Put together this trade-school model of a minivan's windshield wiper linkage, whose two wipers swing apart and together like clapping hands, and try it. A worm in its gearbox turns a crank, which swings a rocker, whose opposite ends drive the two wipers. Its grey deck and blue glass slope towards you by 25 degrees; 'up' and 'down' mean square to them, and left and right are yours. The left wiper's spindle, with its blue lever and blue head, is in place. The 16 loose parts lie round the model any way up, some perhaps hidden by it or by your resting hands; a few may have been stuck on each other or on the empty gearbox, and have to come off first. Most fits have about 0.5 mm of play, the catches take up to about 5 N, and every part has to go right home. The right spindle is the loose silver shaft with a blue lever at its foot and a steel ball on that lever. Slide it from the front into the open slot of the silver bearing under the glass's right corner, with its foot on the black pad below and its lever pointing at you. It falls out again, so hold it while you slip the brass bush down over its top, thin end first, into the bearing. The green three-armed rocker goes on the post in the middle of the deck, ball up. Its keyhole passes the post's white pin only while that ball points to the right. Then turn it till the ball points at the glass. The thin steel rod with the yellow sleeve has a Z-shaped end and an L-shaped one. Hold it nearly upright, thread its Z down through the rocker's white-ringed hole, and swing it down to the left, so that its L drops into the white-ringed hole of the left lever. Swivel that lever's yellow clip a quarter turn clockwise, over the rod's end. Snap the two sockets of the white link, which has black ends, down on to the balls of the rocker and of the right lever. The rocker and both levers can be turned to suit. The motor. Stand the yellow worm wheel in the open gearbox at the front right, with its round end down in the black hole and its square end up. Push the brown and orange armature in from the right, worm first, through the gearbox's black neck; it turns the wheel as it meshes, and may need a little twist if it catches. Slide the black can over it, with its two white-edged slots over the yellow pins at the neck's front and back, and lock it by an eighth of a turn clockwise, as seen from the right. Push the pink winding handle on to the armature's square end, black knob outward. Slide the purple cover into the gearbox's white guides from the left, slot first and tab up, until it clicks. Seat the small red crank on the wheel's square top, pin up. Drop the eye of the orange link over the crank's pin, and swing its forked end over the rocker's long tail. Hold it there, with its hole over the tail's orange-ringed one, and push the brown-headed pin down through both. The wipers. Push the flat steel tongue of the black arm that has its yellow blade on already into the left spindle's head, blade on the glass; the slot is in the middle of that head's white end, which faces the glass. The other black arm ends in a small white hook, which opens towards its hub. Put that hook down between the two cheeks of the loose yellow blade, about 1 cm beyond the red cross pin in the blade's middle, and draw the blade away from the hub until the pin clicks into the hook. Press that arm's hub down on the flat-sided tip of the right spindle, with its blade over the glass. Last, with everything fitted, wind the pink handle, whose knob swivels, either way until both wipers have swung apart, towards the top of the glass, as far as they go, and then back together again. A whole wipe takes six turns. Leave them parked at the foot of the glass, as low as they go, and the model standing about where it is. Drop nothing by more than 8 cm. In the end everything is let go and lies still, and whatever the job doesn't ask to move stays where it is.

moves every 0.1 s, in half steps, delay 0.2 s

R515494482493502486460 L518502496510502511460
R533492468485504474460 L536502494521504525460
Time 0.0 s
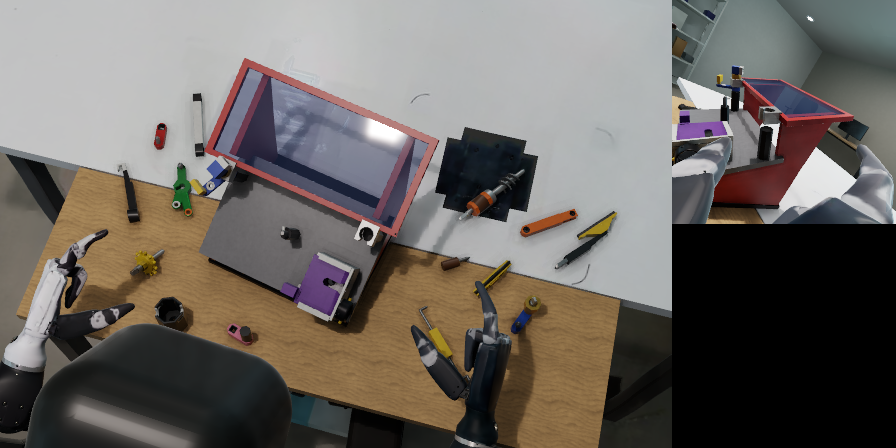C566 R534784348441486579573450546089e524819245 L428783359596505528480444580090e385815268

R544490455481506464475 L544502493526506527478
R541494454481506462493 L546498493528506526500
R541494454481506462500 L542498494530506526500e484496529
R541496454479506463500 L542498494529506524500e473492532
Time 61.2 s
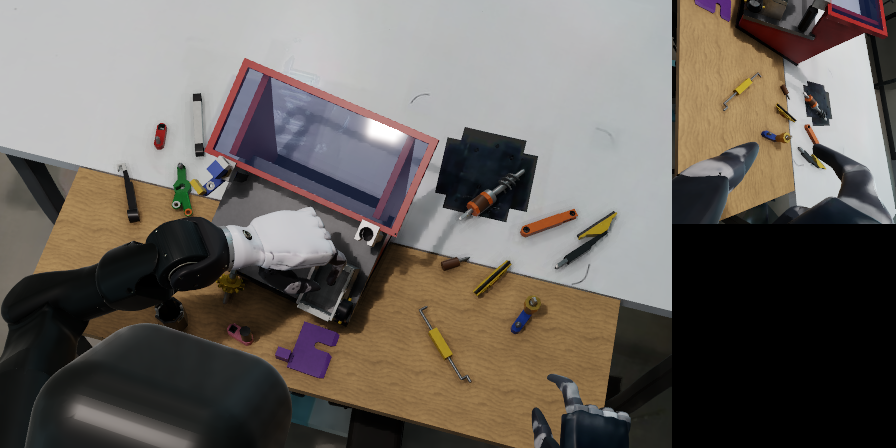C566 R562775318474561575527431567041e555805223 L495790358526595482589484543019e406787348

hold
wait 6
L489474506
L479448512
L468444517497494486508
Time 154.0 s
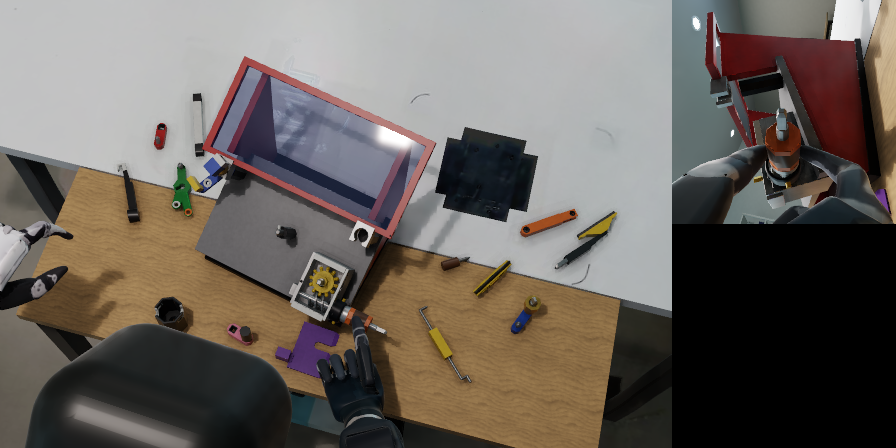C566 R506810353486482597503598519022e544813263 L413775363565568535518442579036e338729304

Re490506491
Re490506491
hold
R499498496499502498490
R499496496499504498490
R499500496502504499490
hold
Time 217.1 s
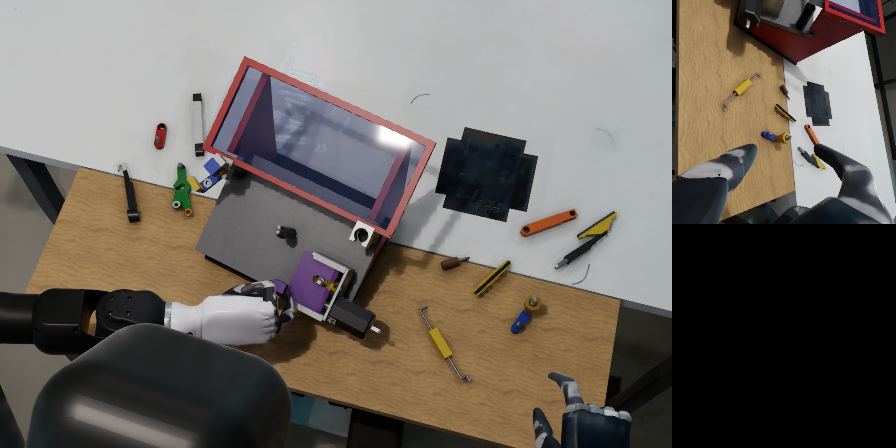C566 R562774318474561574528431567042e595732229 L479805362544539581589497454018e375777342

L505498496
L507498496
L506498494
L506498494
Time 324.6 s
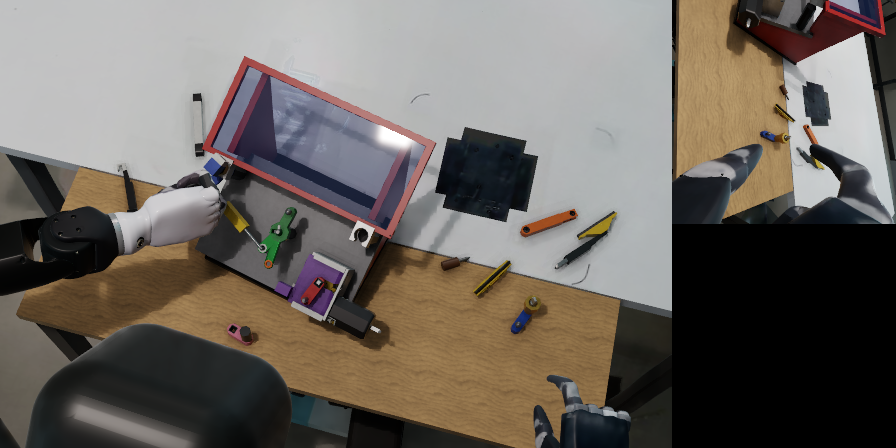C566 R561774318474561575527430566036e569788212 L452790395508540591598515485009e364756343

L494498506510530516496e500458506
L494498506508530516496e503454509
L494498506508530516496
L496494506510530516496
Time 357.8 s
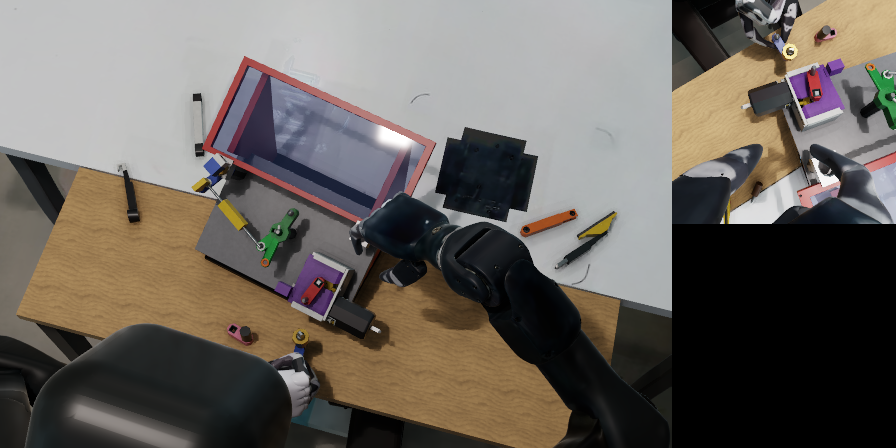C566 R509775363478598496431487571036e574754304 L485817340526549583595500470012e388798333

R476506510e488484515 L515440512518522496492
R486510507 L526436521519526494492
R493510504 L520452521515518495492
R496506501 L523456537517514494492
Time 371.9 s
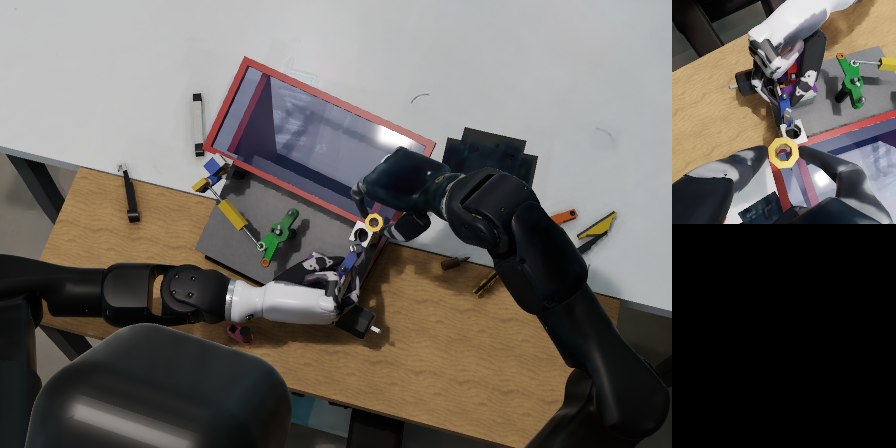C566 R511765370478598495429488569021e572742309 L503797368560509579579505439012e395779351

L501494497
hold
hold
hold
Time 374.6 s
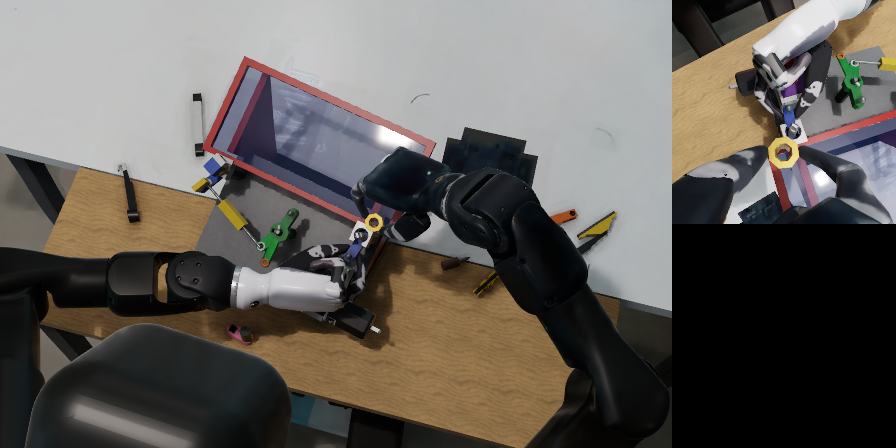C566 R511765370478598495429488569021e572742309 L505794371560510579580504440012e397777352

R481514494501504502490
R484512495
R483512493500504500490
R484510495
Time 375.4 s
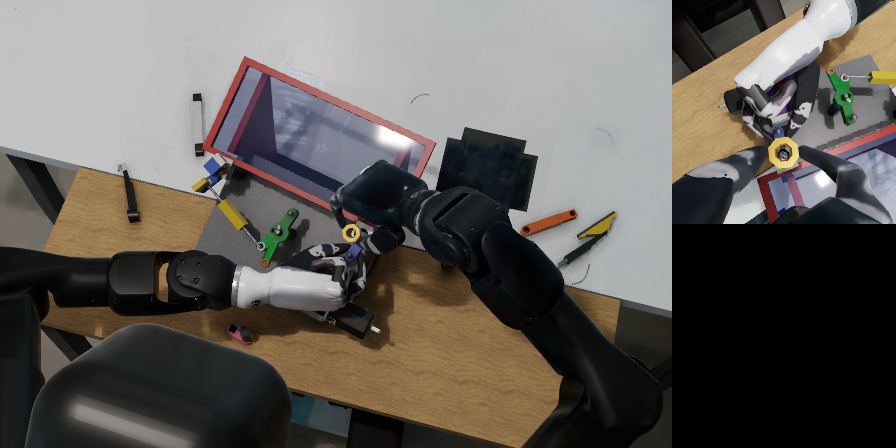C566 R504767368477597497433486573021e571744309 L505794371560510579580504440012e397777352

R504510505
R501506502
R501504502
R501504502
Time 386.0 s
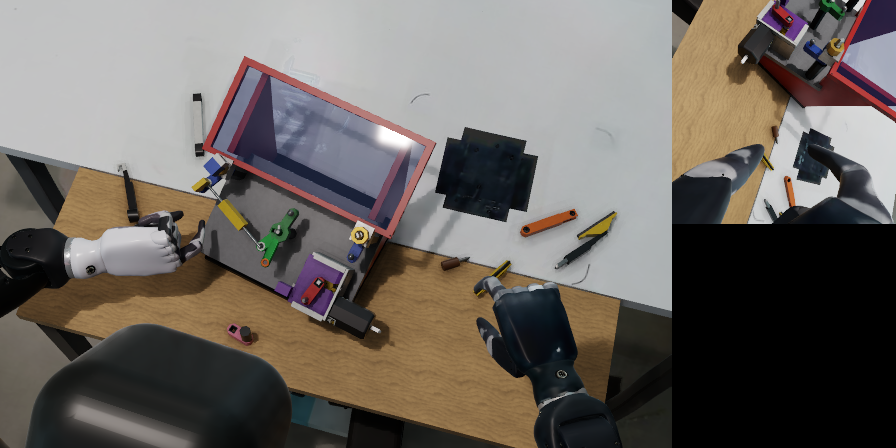C566 R545769342465578552492442581033e592766248 L445803388546529584589486456029e359775329

R539526442508522512500 L476524565491482503500e523520511
R525534456498514507500 L489510542494490500500
R524538454496514508500e468536431 L496512544494490502500
R534520450505518509500e458546419 L498514558492484503500
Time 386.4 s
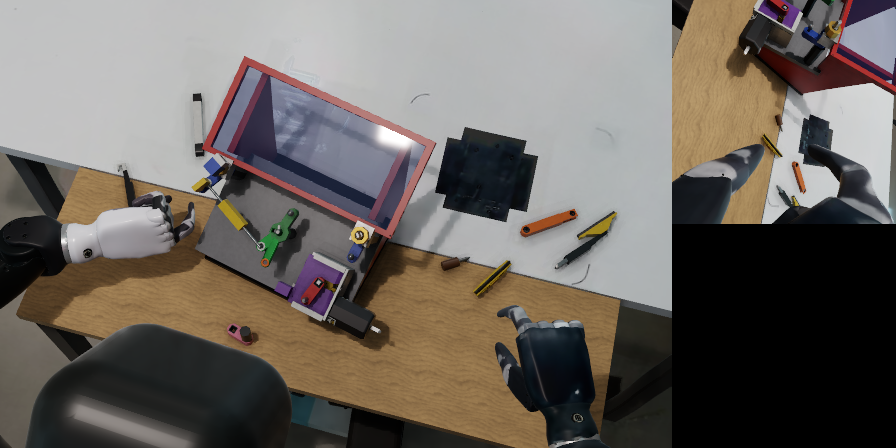C566 R549770335466572560503437577033e589770236 L441808397538535586593487465029e361777330

R532534440507520514500 L499520570491480505500
R514540455498512513500 L502508544494488502500
R521532455499514511500 L509508545495486504500
R529518450508518510500e439540428 L510518560492480509500
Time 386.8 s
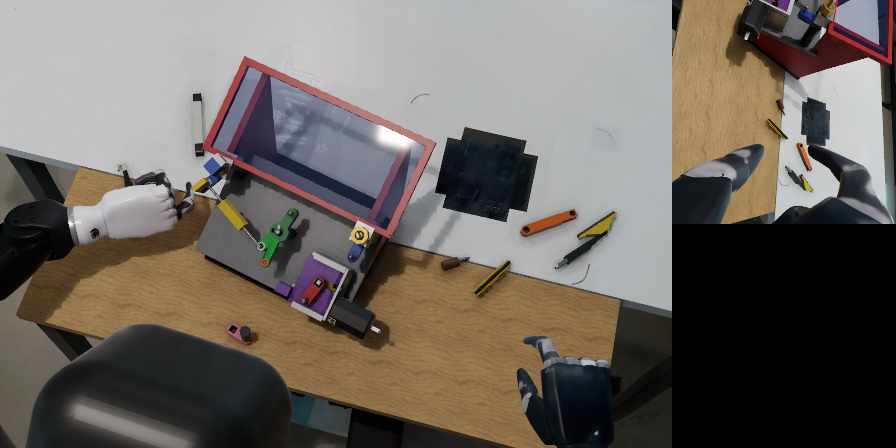C566 R557772326470567568516433573033e582777222 L439812408526541587596490476029e367778335

R531524443508520512500e427546423 L516518564492480509500
R512534462500512513500 L526512563494478508500
R501526483496506508500 L529512560495474510500
R500508494 L531508547496480508500
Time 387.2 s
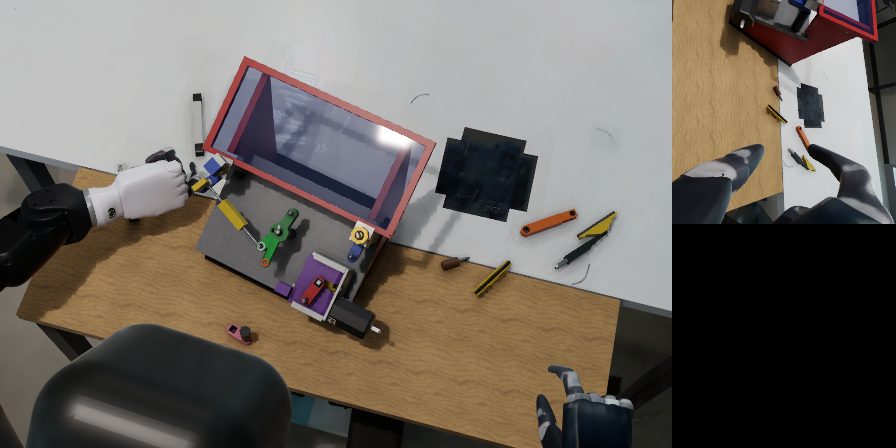C566 R562772319474561575525430566033e575781213 L439816418511547588599495490029e372779339

Re480526503 L529506535498486507500
Re477532506 L523506530498486507500
R496504501 L522506526500488506500e533492523
L520502516501494504500e523488518
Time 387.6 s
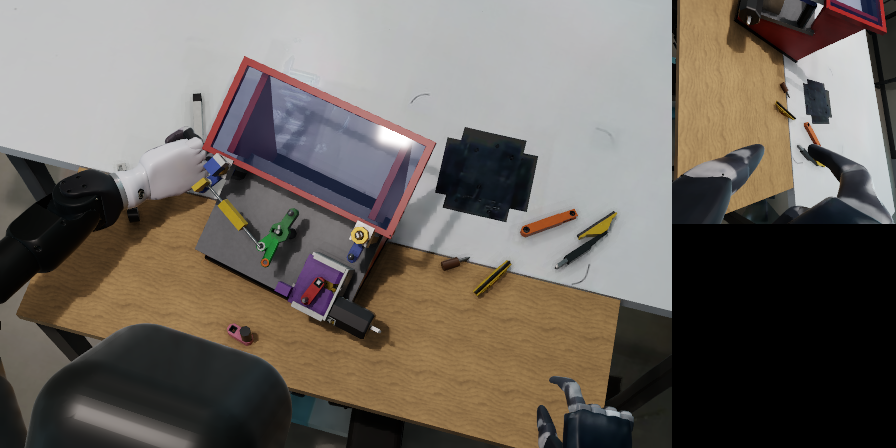C566 R562774318475562574527431567033e572783210 L442820427494550587600503505029e381780344

L515502512
Re482526510 L508504512
Re479532512 L506508511
R496502501 L510508509
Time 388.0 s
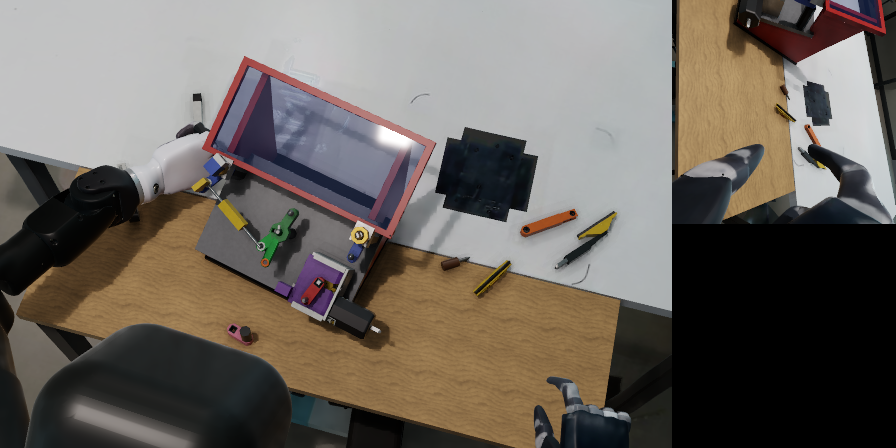C566 R562775318474562575527431567033e570786211 L443822430488549586599507509029e385779346

L510506509
L510506509
Re483524512 L509502508
Re483524512 L508498504
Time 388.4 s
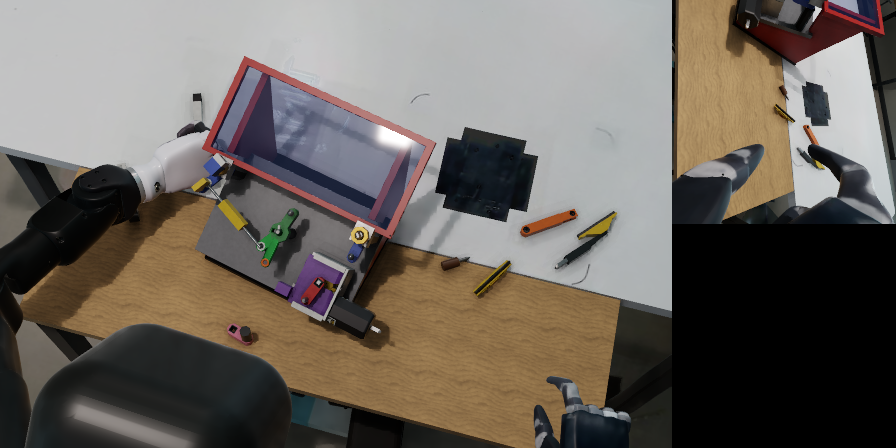C566 R561774318474561575528430566033e568789212 L443824431488550586599507510029e387780347

L509494501
L507494502
L507494502
L507494502
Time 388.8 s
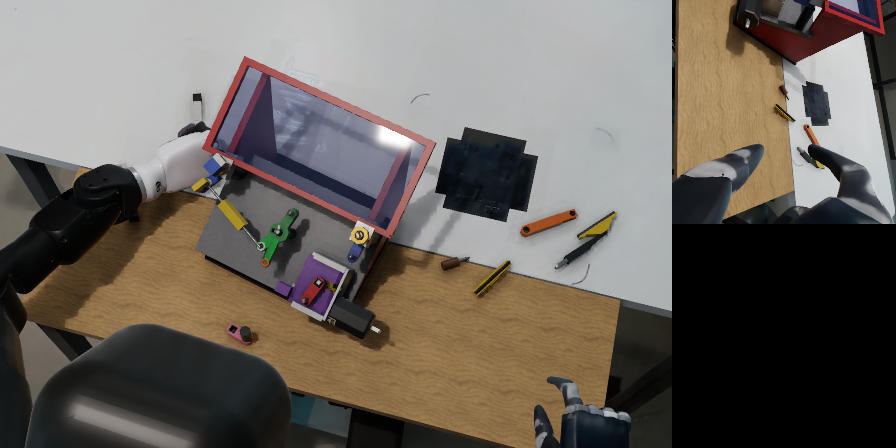C566 R562774318474561575528430566033e566791213 L444825432488550586599507510029e388780347

L504496501
hold
hold
hold
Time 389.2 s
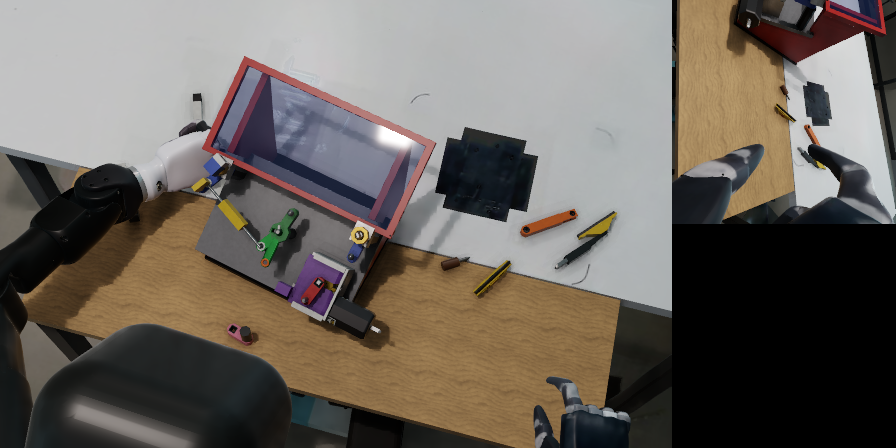C566 R561775318474561575527431567033e566792213 L444825432489550586599506509029e388780347

L501506504
L501512508
L501516508
L501514508
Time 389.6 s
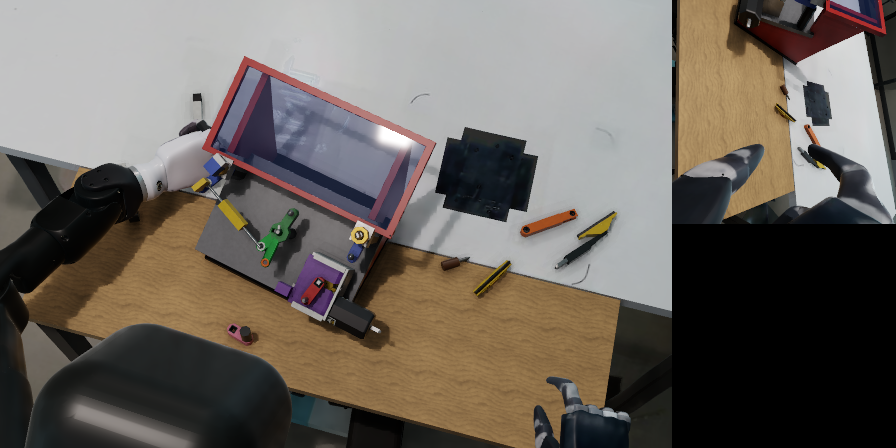C566 R561775318474561575527431567033e566792213 L444825432489549586599506509029e389780348

L500510506
L499510504
L499510504
L499510504
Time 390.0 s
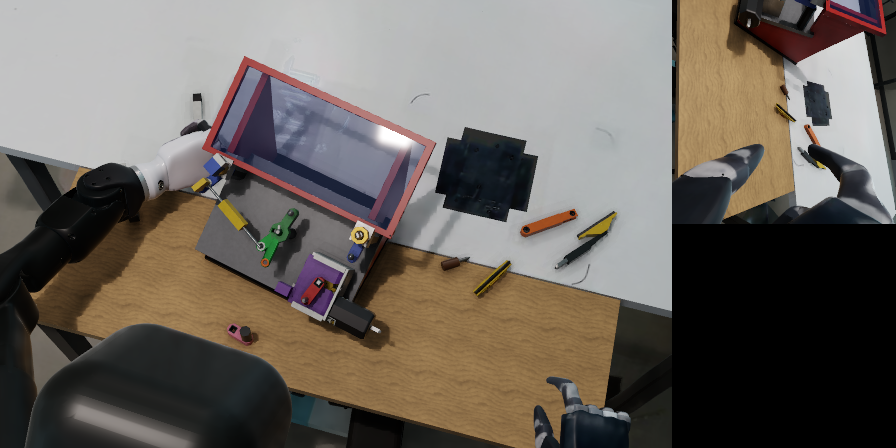C566 R561775318474561575527431567033e566792213 L444828434489549586599506509029e392781348

L499508504
L498508501
L499508498
L499506498
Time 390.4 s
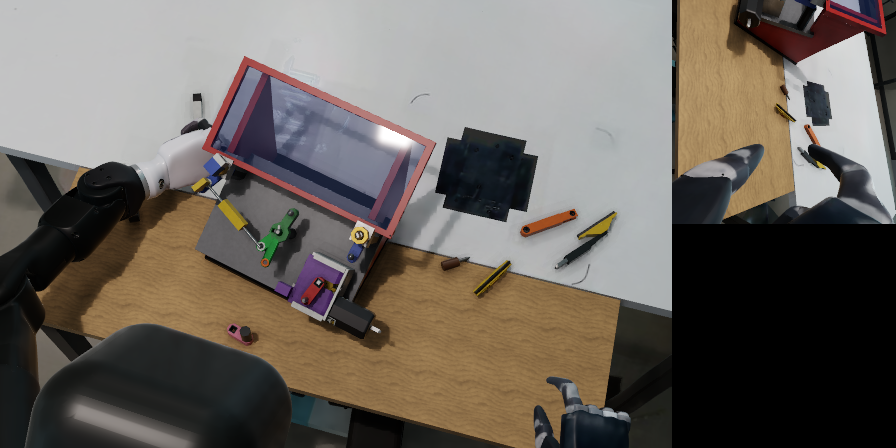C566 R561775318474561575527431567033e566792213 L444828435489549587599505509029e393781349

L499506498
L499506498
L499504498
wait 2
L499502498500500500487
L499504498500500500487
L499504498500500500490
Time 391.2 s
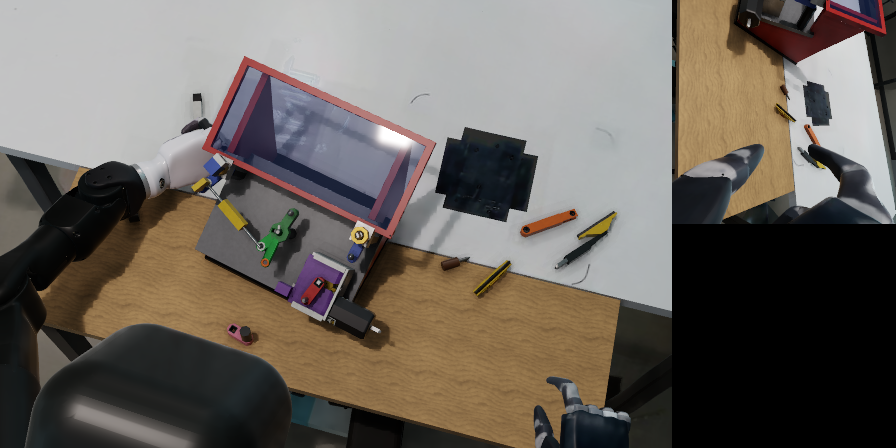C566 R561775318474561575527431567033e566792213 L444828435489549587599505509029e394781349

L500500500499500498495
hold
hold
hold
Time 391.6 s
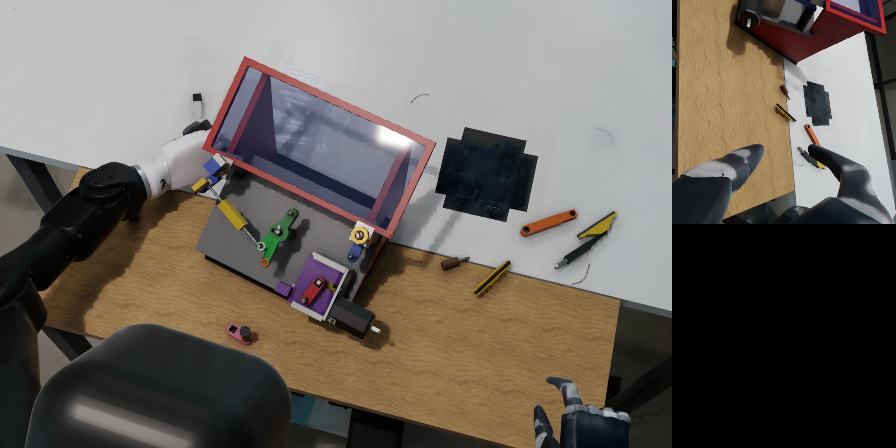C566 R561775318474561575527431567033e566792213 L445829435490549587599506509017e394781349

hold
L498500501500500500485
L498500501500500500485
L498498501500500500492
L498500501500500500493
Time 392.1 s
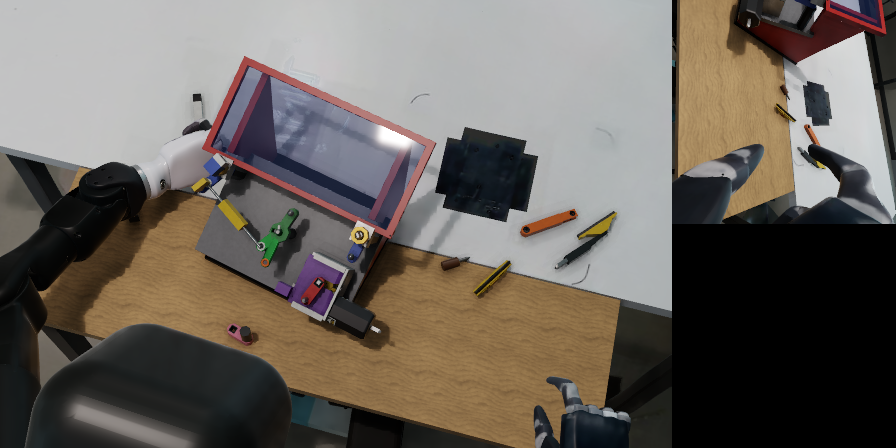C566 R561775318474561575527431567033e566792213 L445829435490549587599505509012e394781349

L500500500500500500493
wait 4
L500492500
L500482500
L501468502
L497458503
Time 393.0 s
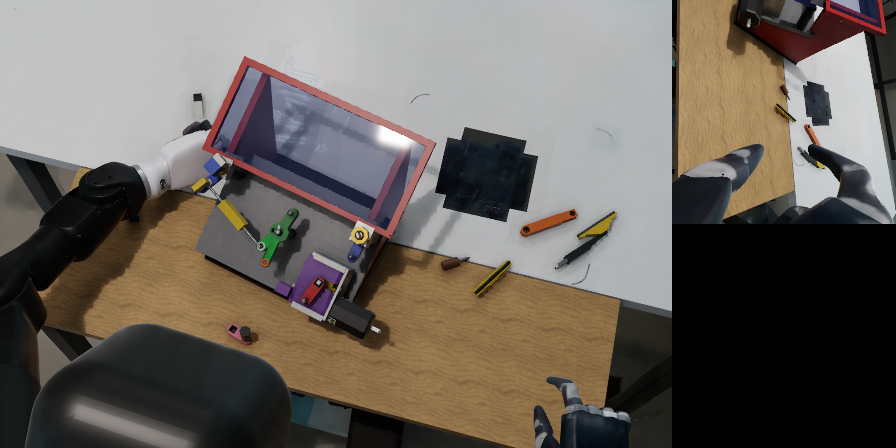C566 R561775318474561575527431567033e566792213 L445828435490549587600506508012e393781349

L497470503
L497484503
L501494502
L500496500
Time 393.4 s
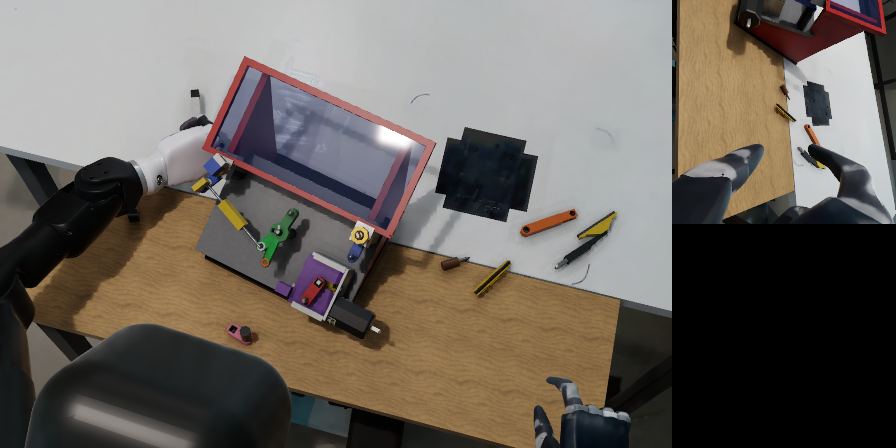C566 R561775318474561575527431567033e566792213 L444824434490549586599506508012e391779349

L500496500
hold
hold
hold
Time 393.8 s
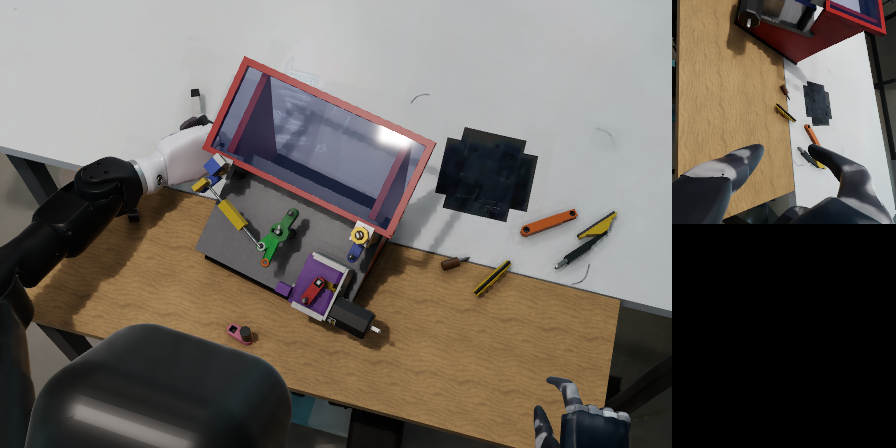C566 R561775318474561575527431567034e566792213 L445824434490549586599506508012e390779349

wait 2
R479502520503492508490 L492476484
R457506540508486516490 L484454465
R443500551511484520495e475554568 L478452461497500491493
R443490551513484519500e468558574 L477464463492500484493
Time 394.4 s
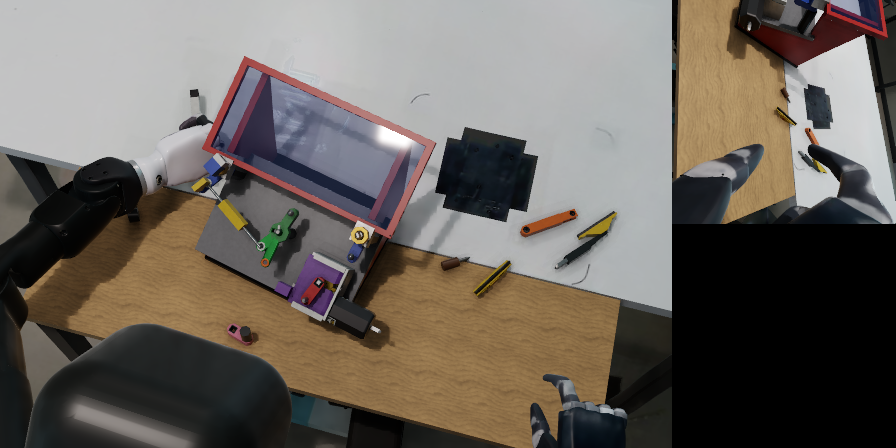C566 R559776320470561574527431567031e565793216 L445821432490550586599505509012e387778348

R447486548514486516500 L478482467490500484493
R444484547513486514500 L478480467492500482493
R441482543511484513500 L480474465490500478493e453482480
R442480541510484511500 L480474465490500478493e455478479
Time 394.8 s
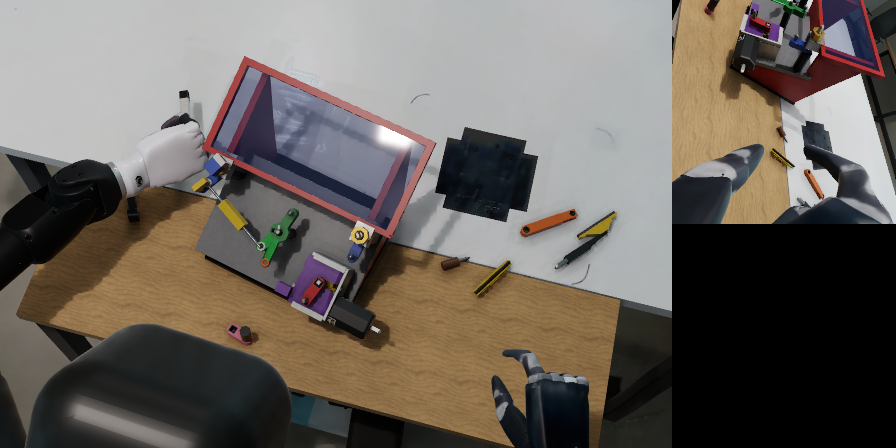C566 R547776329454551573528431566029e561803228 L442811425497555583599492509012e376775344

R441478539512482511500e467534570 L476470460491502480493
R437476538512482511500e461534572 L478464453490504478493
R436476536510482511500 L476464453491502480493
R433472533510482511500 L476464455491502480493
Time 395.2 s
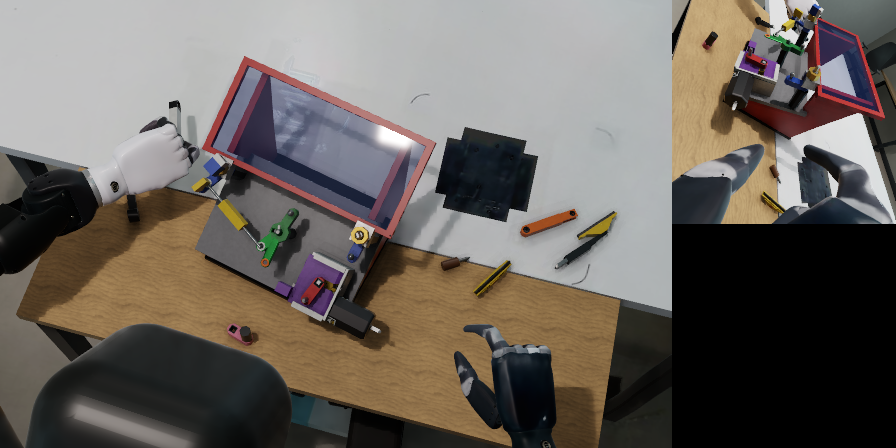C566 R537775335444545569525429566029e557807238 L439805418506561579597478509012e369772340

R434470531510482509500 L482464453488502479493
R436472528509482508500 L483464455490502478493
R437470526509482508500e464514563 L485462455490504478493
R432468523511480507500e461512564 L486462454490504476493e462474471
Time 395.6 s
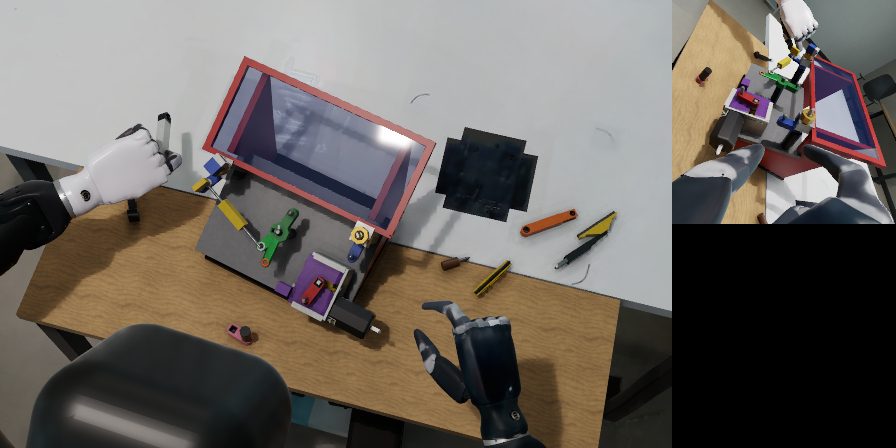C566 R524771341433538564521428566029e552811249 L436797409518565574593463510012e361769334

R439470521511482507500 L488468460491502480493e470476474
R445476519508486506500 L490466457488502479493
R446482521506488504500 L493462449486506471493
R460486514503492503500 L493472467494504481493
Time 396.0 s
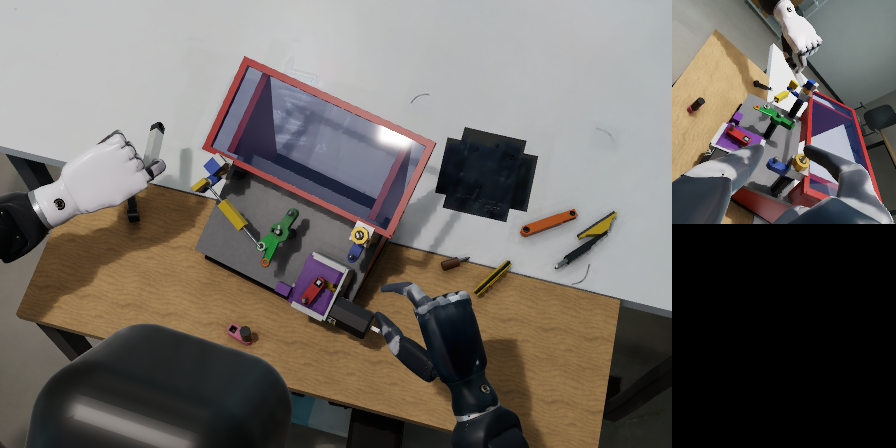C566 R512767346424532557516425564029e547813260 L435788399533567567584447512012e354765328

R472494516 L495476468492502482493
R469504521 L502464455484506472493
R475504515e465508516 L506456449485508467493
R491494505e474506511 L507460451485508469493
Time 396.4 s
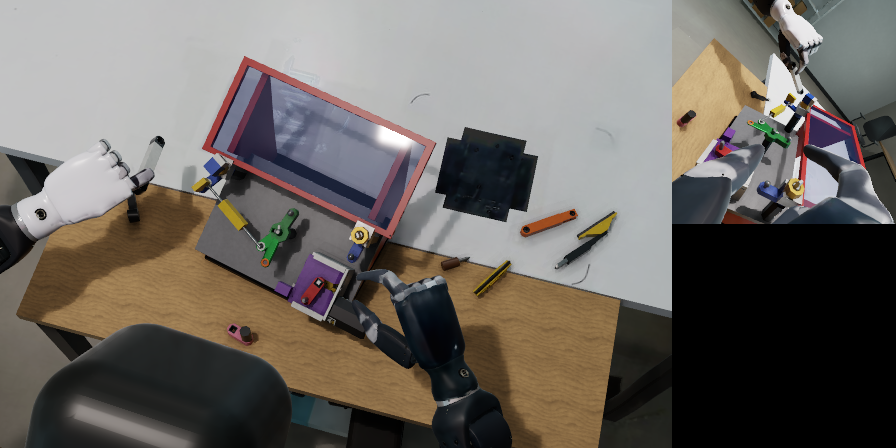C566 R505766349422531554514424564029e543813264 L435781393545565561575436513012e351764324

R496496499 L513466451483510470493
L516468454483510468493
L523472456483510468493
L528474457483512468493
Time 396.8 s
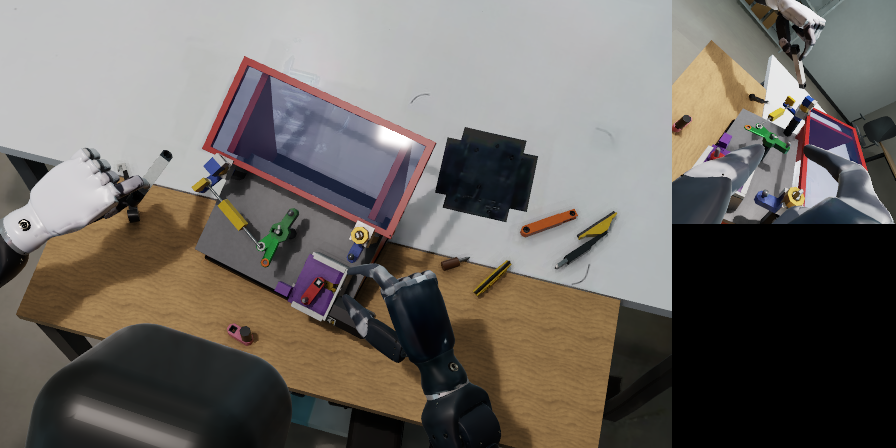C566 R504766350422530554515424564029e540814266 L437772384563559551560422518011e348764321

L536476456483514468493
L539476459483514468493
L543478460481514469493
L546480461481514469493
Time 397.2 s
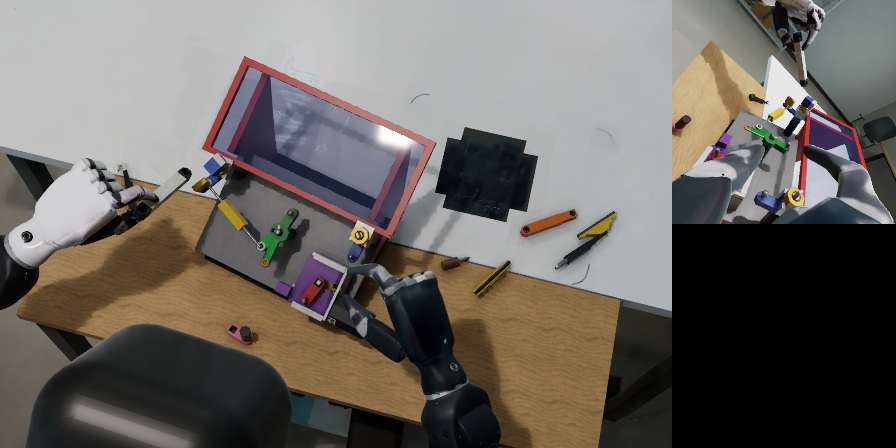C566 R503766350422530554515424564029e539814266 L444765375580548537541412525011e350769320

Re489502504 L552484461481516469493
Re487504505 L557486464481516469493
L562492464479516469493
L566490463477518470493
